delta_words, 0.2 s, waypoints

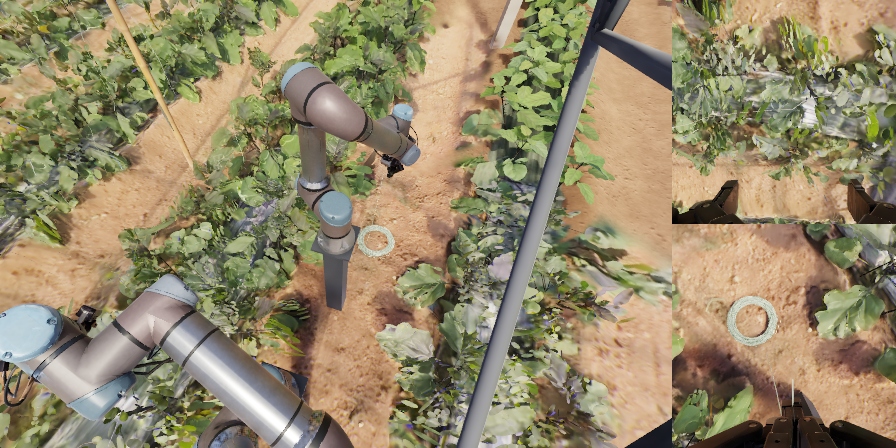R 239 1086 982, -3 99 -12, 47 -9 -88, 2. L -556 727 170, -43 89 15, -30 1 -95, 88. Camera 1941, 0 83 55, 100 0 0

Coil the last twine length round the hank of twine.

R right 17 down 17 near 8 tipnear 1 cw 2 close 2
